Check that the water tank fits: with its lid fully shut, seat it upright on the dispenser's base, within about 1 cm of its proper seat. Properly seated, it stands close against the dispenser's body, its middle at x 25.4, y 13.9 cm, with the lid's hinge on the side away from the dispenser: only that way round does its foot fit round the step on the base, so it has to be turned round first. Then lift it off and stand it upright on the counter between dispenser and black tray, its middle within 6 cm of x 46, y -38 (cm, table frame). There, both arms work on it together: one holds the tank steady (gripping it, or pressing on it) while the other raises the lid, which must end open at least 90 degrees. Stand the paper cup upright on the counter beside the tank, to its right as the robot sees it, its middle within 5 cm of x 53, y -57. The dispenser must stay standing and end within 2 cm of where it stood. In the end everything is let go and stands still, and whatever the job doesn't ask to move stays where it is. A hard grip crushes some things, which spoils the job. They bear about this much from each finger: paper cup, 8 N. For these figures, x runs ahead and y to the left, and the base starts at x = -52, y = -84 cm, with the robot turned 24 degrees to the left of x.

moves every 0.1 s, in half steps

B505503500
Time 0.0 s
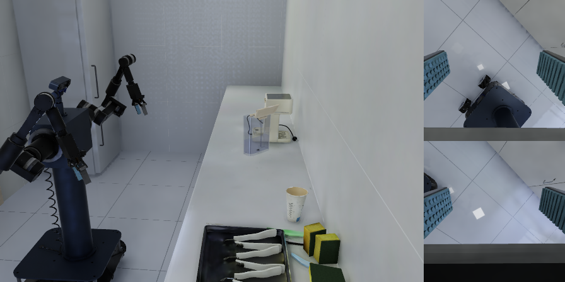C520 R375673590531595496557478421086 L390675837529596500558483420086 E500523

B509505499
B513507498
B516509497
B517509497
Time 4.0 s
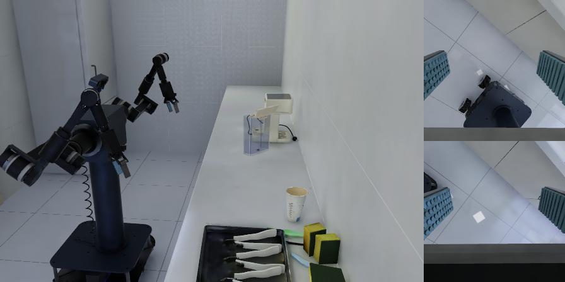C520 R411673604531595494553478418085 L439675850529596499553483417086 E500523

B517509496
B517509497
B517510497
B517510497
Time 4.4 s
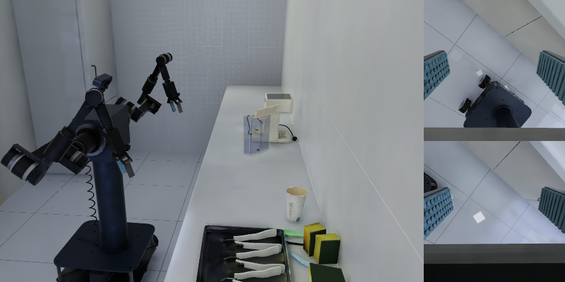C520 R415673605531595494553478418085 L445675851529596499553483417086 E500523

B516510497
B516510497
B516510497
B517509496
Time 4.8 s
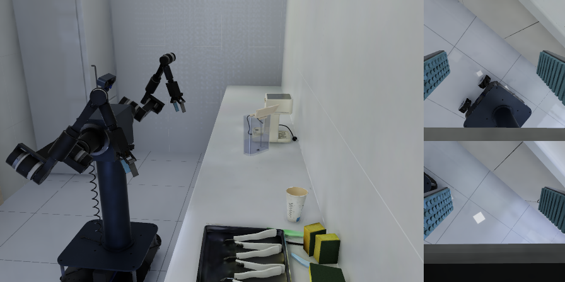C520 R419673607531595494552478418085 L450675853529596498552483416086 E500523

B517509496
B517509497
B517510497
B516510497
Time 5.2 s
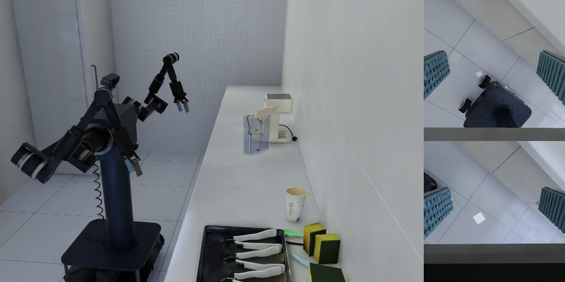C520 R423673608531595494552478417085 L456675853529596498552483416086 E500523

B516510496
B516510496
B517510497
B517510497
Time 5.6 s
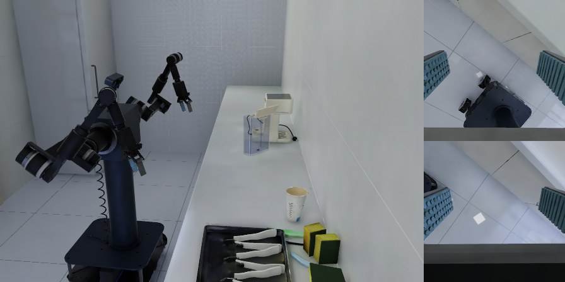C520 R426673610531595494551478417085 L460675854529596498551483416086 E500523

B517509497
B517509496
B516509496
B516510497
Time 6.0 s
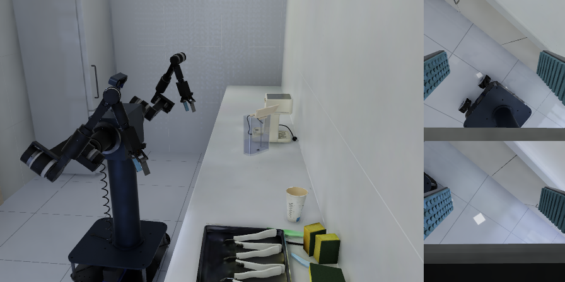C520 R430673611531595494551478417085 L466675855529596498550483415086 E500523

B516510497
B516510497
B517510497
B517510496
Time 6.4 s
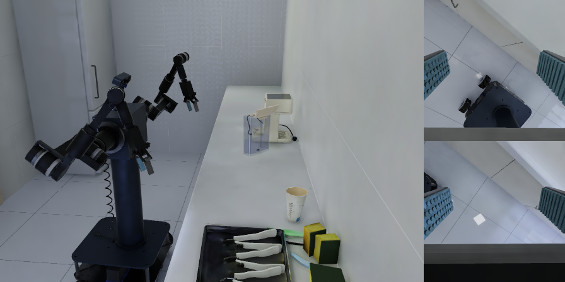C520 R434673612531595493550478416085 L471675857529596498550483415086 E500523

B517510496
B517509497
B516509497
B516509497
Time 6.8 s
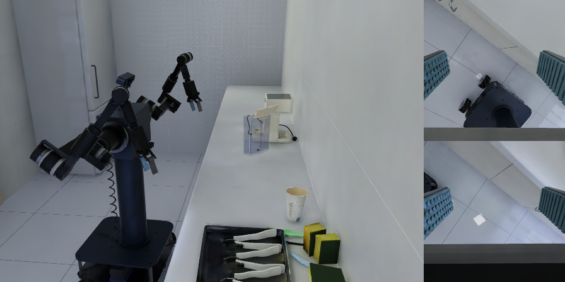C520 R438673613531595493549478416085 L477675858529596497549483415086 E500523

B516510497
B516510496
B517510496
B517510497
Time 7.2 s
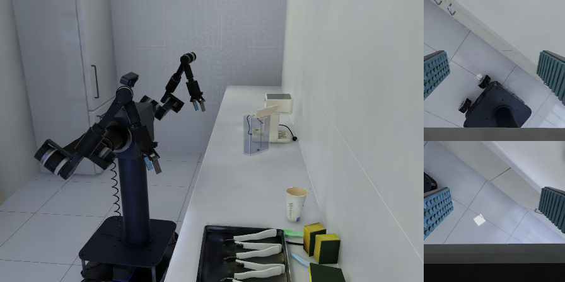C520 R442673615530595493549478416085 L482675859529596497549483414086 E500523

B517510497
B517510497
B516509497
B516509496
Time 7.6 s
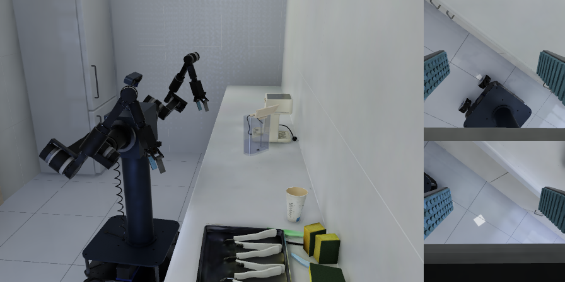C520 R446673616530595493549478415085 L487675859529596497548483414086 E500523

B516509496
B516510497
B517510497
B517510497
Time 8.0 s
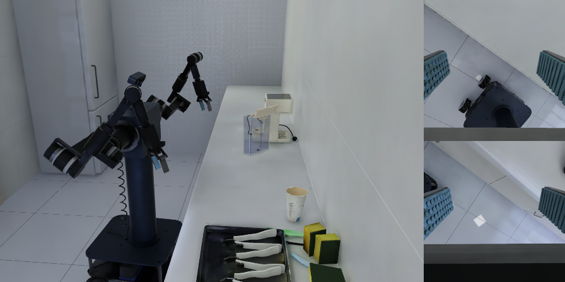C520 R450673617530595493548478415085 L493675860528596497548483414086 E500523

B517510497
B517510496
B516510496
B516510497
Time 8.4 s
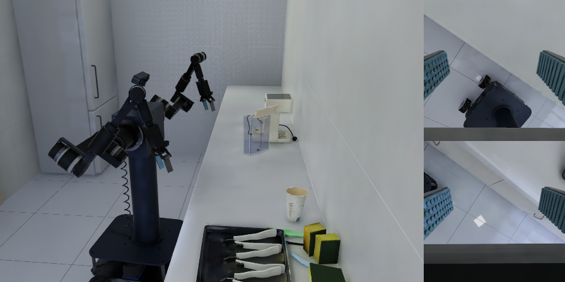C520 R454673618530595492547478415085 L498675861528596497547483414086 E500523

B516509497
B517509497
B517509497
B517510496
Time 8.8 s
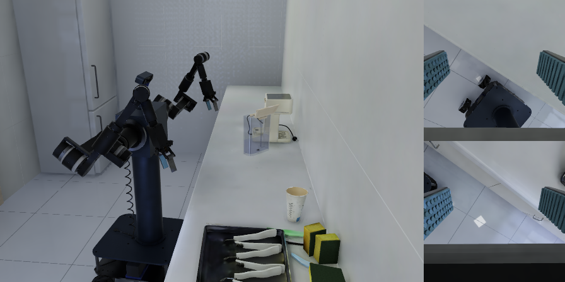C520 R457673619530595492547478414085 L504675862528596497547483413086 E500523

B517510497
B516510497
B516510497
B516510496
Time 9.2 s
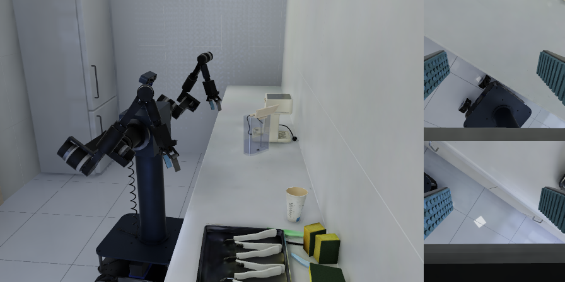C520 R461673620530595492546478414085 L509675863528596496546483413086 E500523

B516510496
B517510497
B517509497
B517509497
